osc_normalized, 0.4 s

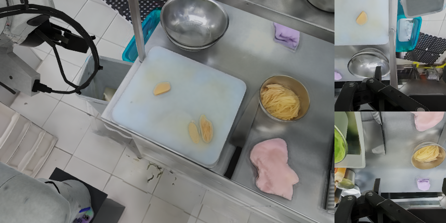R 351 -358 397, 49 0 -87, -1 100 0, 88. L 347 357 402, 49 0 -87, 1 100 0, 88. Camera 127 11 876, 31 15 -94, 44 -90 0

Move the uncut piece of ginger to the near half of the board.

[0.021, 0.148, -0.111, -0.011, 0.053, 0.043, -0.06, 0.057, -0.057, -0.172, 0.024, 0.071, -0.078, -0.44]
